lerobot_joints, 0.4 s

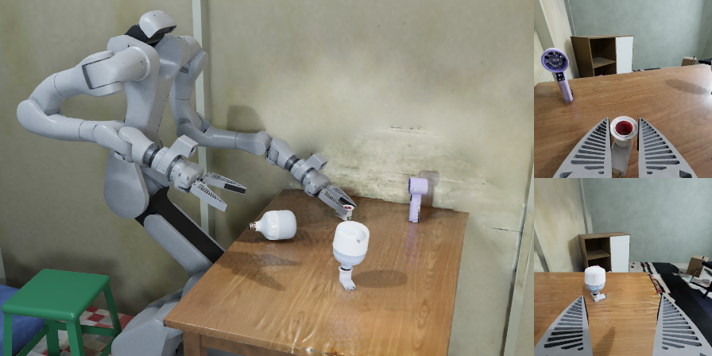R joints -143 4 9 -166 4 -23 6, 357 -264 270, 93 -1 -36, -1 -100 1, 119. L joints 91 15 -9 -109 -7 23 -23, 561 249 69, 86 -28 -43, -31 -95 0, 46. Camera 961 -1668 885, -32 88 -34, 94 34 0
{"right_j1.pos": -143.2, "right_j2.pos": 4.1, "right_j3.pos": 8.9, "right_j4.pos": -166.0, "right_j5.pos": 4.2, "right_j6.pos": -23.4, "right_j7.pos": 6.4, "right_grip.pos": 99, "left_j1.pos": 91.3, "left_j2.pos": 14.7, "left_j3.pos": -8.6, "left_j4.pos": -108.8, "left_j5.pos": -7.2, "left_j6.pos": 22.6, "left_j7.pos": -23.0, "left_grip.pos": 38}

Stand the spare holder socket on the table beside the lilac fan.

{"right_j1.pos": -143.2, "right_j2.pos": 4.1, "right_j3.pos": 8.9, "right_j4.pos": -166.0, "right_j5.pos": 4.2, "right_j6.pos": -23.4, "right_j7.pos": 6.4, "right_grip.pos": 99, "left_j1.pos": 83.4, "left_j2.pos": 12.5, "left_j3.pos": -6.8, "left_j4.pos": -104.6, "left_j5.pos": -6.2, "left_j6.pos": 26.5, "left_j7.pos": -18.4, "left_grip.pos": 34}
